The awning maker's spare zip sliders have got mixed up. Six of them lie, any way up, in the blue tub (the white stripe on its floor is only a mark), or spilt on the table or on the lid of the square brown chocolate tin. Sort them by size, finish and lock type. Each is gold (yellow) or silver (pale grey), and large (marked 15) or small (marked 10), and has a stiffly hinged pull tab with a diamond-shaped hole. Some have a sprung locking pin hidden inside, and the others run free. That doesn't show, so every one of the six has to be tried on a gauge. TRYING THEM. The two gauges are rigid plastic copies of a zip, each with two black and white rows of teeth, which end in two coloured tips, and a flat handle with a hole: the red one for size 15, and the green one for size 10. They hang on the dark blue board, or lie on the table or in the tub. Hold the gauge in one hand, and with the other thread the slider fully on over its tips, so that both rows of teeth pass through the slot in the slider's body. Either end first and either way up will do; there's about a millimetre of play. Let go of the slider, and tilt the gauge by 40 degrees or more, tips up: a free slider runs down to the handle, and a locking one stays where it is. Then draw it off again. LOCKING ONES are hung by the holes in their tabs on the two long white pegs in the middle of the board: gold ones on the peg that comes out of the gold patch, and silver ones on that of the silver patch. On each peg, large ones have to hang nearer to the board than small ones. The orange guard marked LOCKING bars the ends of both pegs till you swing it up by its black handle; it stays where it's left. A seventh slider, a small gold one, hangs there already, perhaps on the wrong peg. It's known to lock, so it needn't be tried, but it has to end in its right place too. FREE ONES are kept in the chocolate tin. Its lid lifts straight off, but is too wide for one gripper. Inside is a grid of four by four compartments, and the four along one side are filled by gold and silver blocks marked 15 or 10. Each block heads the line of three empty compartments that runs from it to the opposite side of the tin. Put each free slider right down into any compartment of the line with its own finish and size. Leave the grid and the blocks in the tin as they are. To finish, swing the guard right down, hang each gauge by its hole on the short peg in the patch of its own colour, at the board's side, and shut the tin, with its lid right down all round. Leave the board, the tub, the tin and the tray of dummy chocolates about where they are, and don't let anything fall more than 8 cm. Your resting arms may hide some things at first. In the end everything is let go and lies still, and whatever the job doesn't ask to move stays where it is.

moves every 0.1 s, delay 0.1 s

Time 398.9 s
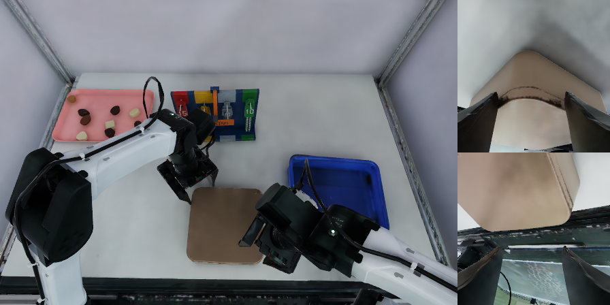C560 R517654279470593521581536453059 L481671318502600497577500564070

L492501507500496500500
L494496506500496500500
L494490505500497500500
L494481505
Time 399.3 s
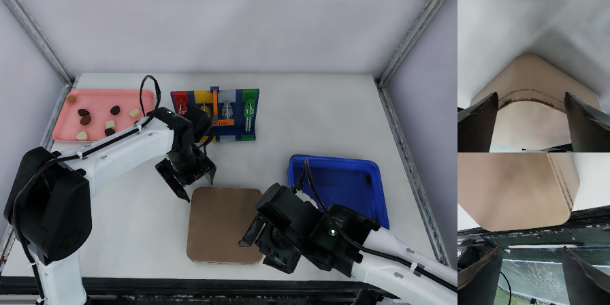C560 R517654279470593521581536453059 L480670319502600498576500565070

L493473505
L492478503
L491484501
L491492499499498501500
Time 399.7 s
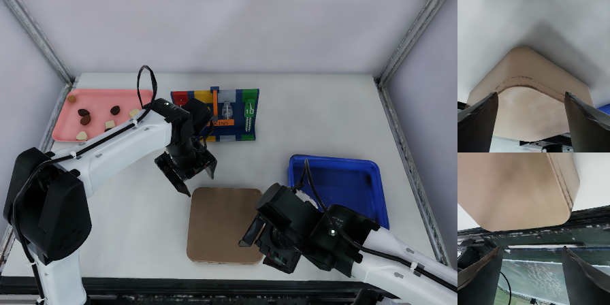C560 R517654279470593521581536453059 L481665321503600499576498565070

L492493499
L493493501
L493493502
L494494502
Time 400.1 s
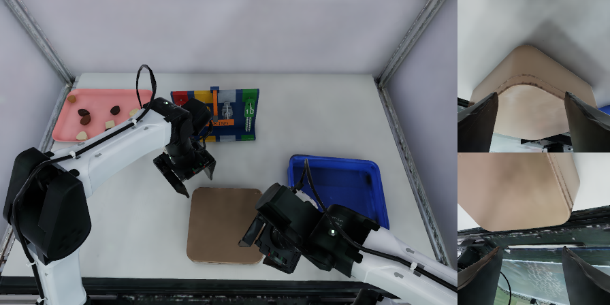C560 R517654279470593521581536453059 L480665320502600497575500566070

L496495502
L498497500
hold
hold
